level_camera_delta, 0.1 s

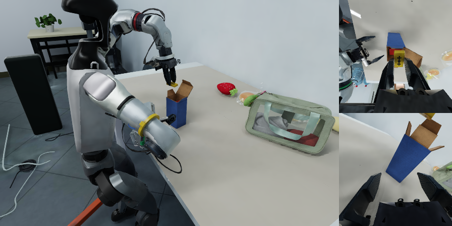R -16 423 683, 44 16 88, 83 -46 -33, 81. L 8 301 765, 21 98 -7, 68 -9 73, 20. Camera 483, 0 50 86, 100 0 0

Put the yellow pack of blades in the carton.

R498505505515514513501 L505496491500504499480
